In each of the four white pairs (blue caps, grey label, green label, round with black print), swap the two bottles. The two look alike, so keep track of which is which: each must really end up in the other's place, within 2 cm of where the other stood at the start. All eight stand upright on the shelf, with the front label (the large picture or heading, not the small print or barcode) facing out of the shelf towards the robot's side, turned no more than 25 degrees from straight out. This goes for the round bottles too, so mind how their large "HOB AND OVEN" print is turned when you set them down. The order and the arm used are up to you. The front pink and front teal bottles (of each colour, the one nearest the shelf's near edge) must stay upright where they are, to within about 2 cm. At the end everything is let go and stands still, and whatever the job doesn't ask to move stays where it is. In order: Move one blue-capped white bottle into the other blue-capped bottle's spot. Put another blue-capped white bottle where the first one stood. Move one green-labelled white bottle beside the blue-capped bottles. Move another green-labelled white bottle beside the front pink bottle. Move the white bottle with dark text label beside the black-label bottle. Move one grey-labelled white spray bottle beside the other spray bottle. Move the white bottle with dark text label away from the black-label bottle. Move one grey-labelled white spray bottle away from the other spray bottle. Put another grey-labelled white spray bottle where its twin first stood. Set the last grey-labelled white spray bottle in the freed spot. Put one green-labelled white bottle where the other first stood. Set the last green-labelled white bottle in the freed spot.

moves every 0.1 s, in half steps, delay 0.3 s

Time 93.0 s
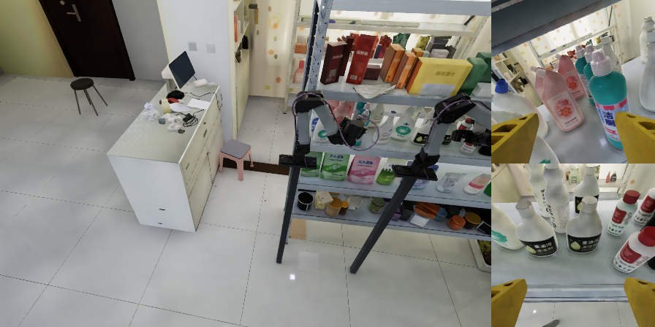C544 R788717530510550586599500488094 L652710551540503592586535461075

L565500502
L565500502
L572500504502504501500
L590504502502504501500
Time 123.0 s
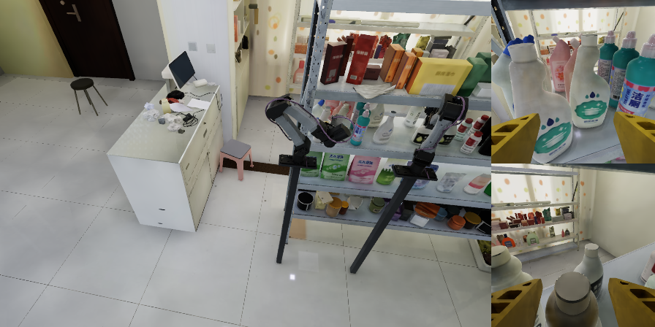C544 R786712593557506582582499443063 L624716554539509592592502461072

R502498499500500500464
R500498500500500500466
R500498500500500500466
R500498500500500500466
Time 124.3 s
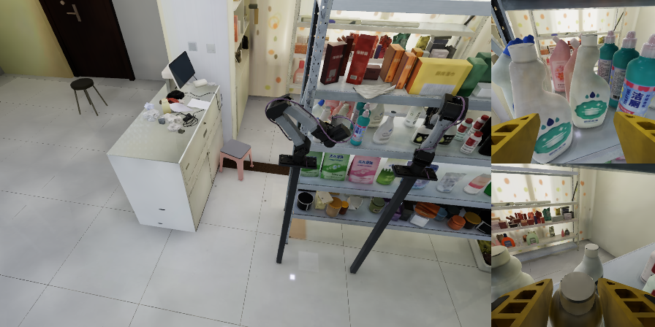C544 R786712593557506582582499443043 L624716554539509592592502461072

R497474497506500498490
R498474499507500496490
R498474499507500496490
R499474496507500496490
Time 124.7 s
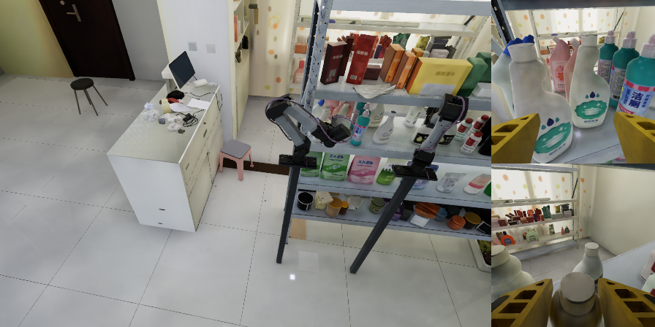C544 R786712593557508582582499443043 L624716554539509592592502461072

R499474496507500496490
R499474498507500496490
R498474499507500496490
R500474500509500495490
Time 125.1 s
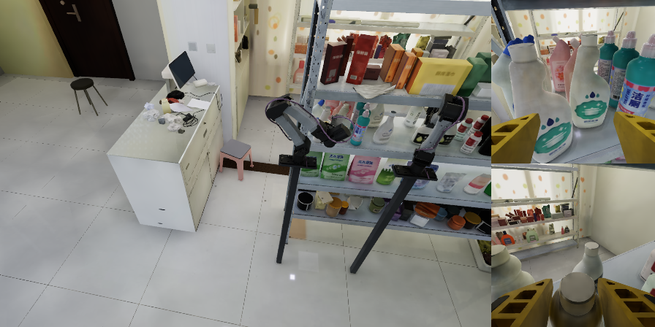C544 R786712593557509582582499443043 L624716554539509592592502461072

R500476500509500495490
R502476499509500495490
R500476500509500495490
R500476500509500495490
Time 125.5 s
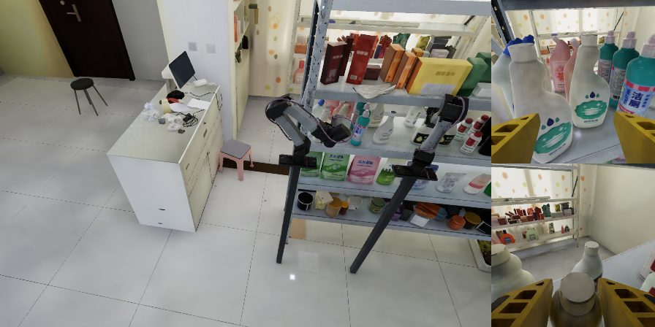C544 R786712593557509582582499443043 L624716554539509592592502461072

R498478501507500496490
R500478500507500496490
R500478500507500496490
R502482499507500496490
R500488500
R501494502
hold
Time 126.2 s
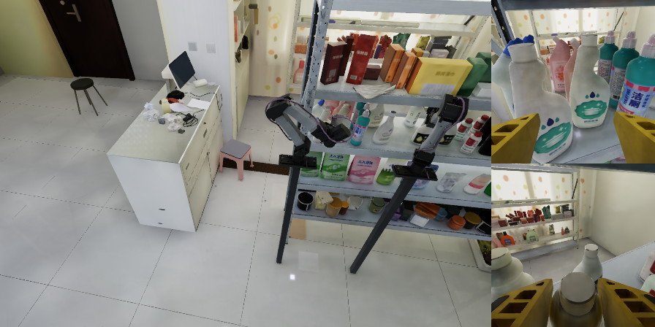C544 R786710593557507582582499443043 L624716554539509592592502461072

hold
R500504500
R500504500
R498522499
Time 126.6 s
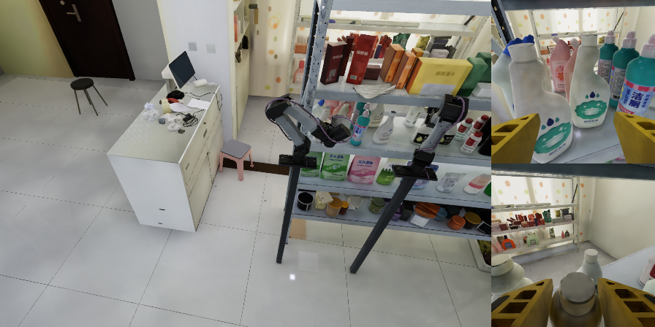C544 R786709593557505582582499443043 L624716554539509592592502461072

R496538495497500503490
R496550493495500504490
R498564494490500507490
R499572498483500511490
R499572498477500513490
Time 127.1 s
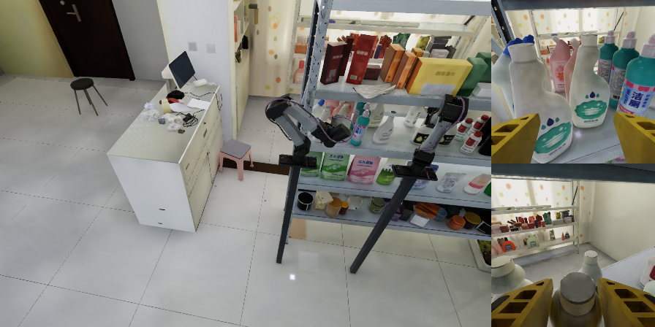C544 R786709592557502582582499443043 L624716554539509592592502461072

R498566499479500513490
R498566499479500513490
R499566498479500513490
R499564498479500513490
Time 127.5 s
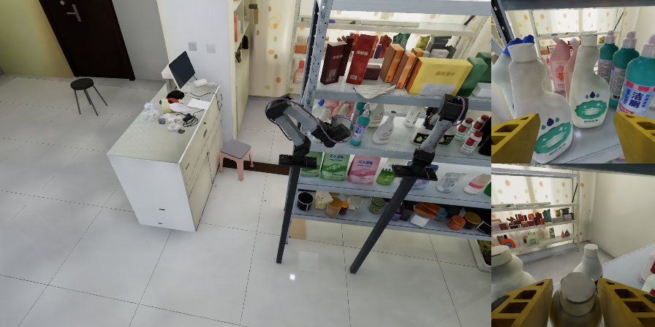C544 R786712592557504582582499443042 L624716554539509592592502461072

R499564498479500513490
R498566499479500513490
R499564498479500513490
R499562498479500513490
R499562498479500513490
R500534500489500505490
R501504502498500501490
R501504502
R500506500
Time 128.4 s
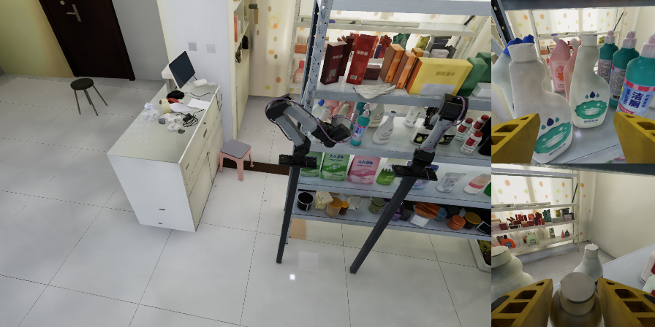C544 R786712593557504582582499443042 L624716554539509592592502461072

R500506500
R502506499
R500506500
R500506500
R500506500
R502506499
R502506499
R500506500
R500506500
R499506498
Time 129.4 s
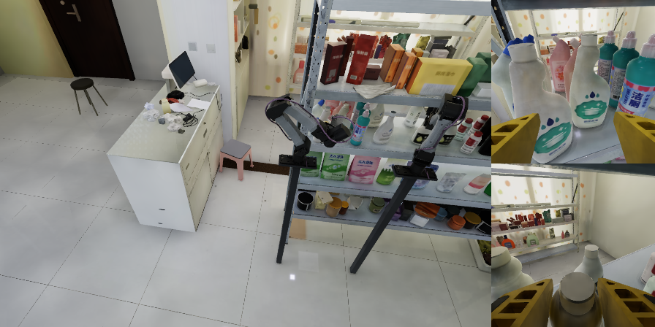C544 R786712593557504582582499443042 L624716554539509592592502461072

R499506498
R499506498
R499506498
R499506498
R500504500
R500504500
R498504499
R498504499
R499504498
R499504498
R499504498
R499504498
R499506498
R499504498498500501524
R500504500498500501524
R499504498498500501521
R500488500
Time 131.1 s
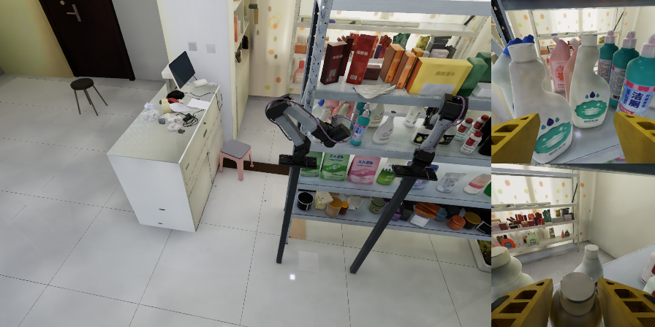C544 R786712593557505582582499443044 L624716554539509592592502461072

R500484500507500496500
R500484500507500496500
R500484500507500496500
R500482500507500496500
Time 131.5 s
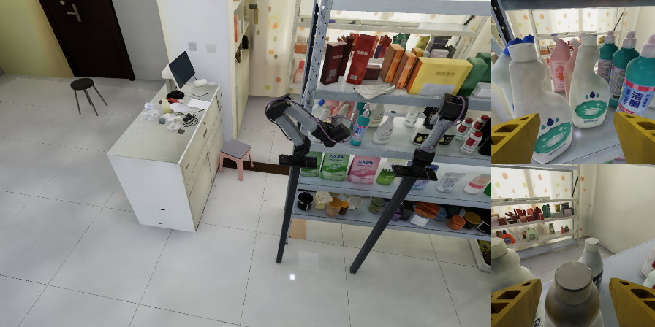C544 R786715593557509582582499443065 L624716554539509592592502461072

R500484500507500496500
R500486500506500498500
R501498502499498502500
R501510502493498506500
R501516502488496508500
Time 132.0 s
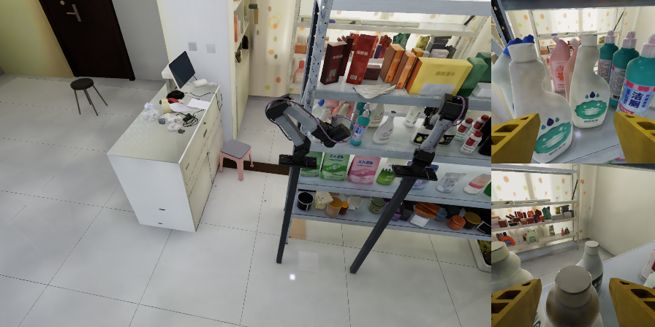C544 R786713593557506582582499443065 L624716554539509592592502461072

R499518504488496510500
R501514504486496510500
R505516503485496513500
R505514503487496512500
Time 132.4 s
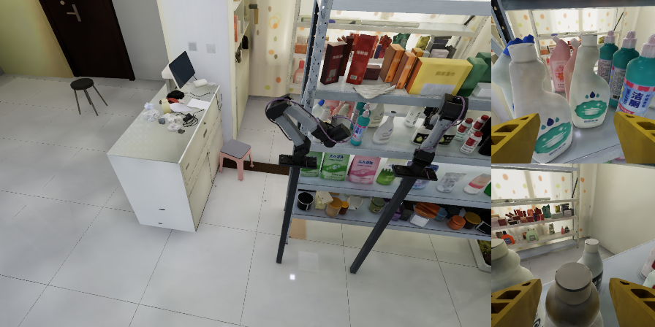C544 R786715593557509582582499443065 L624716554539509592592502461072

R502510501488498510500
R501506502492498507500
R501504502493498506500
R501504504495498506500
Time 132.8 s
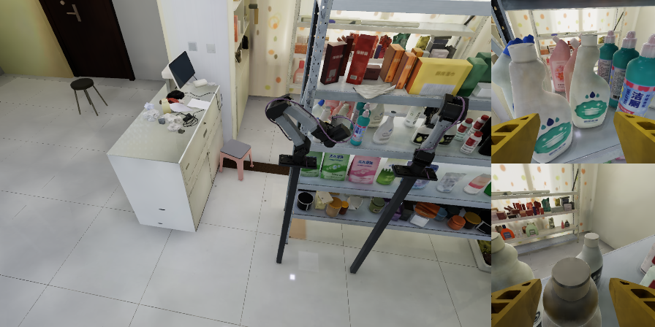C544 R786716592556515581582499443065 L624716554539509592592502461072

R501502504497498505500
R501500504
hold
hold
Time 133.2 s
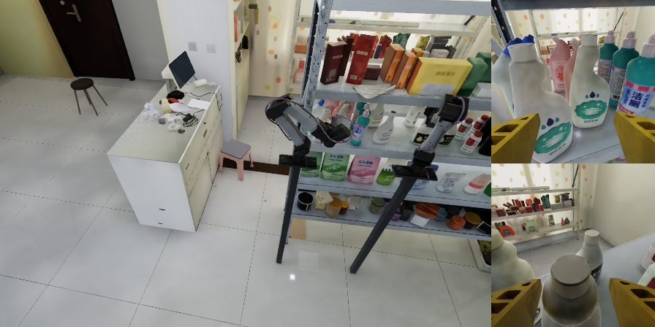C544 R786717592556517581582499443065 L624716554539509592592502461072

hold
R500496500
R500496500
R500496500
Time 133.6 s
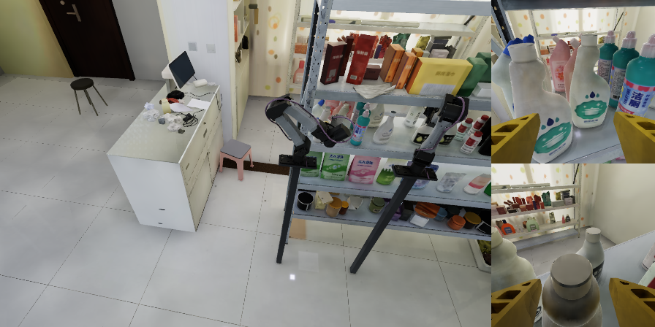C544 R786717593555519581583499444065 L624716554539509592592502461072

R500496500
R500496500
hold
hold
R500496500
R500496500
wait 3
R500498500499500498461
R500498500500500500461
R500500500500500500478
R502500499500500500479
R502500499500500500479
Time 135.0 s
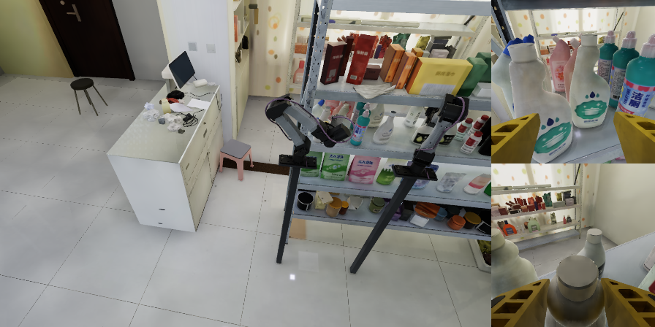C544 R786717593554518582583500445047 L624716554539509592592502461072

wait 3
R502486501503500497490
R502472501507500494490
R501470502507502494490
R500470500507502494490
R502470499507502494490
R501470502507500494490
R502470501508502493490
R502470501508502493490
